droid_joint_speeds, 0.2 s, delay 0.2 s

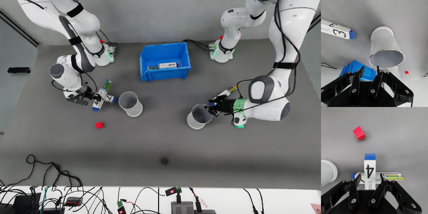R joints 5 -1 2 -148 -1 146 23, 436 -466 105, -1 0 -100, -24 -97 0, 66. L joints 1 22 -11 -104 -32 104 -51, 522 295 204, -38 -52 -77, 82 -58 -1, 47. Camera 801 35 941, -34 -4 -94, 0 100 -4

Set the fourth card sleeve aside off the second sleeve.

[0.01, 0.00, -0.01, 0.00, 0.00, 0.01, 0.00, 0.26, 0.00, 0.00, 0.00, 0.00, 0.00, 0.00, 0.00, 0.48]
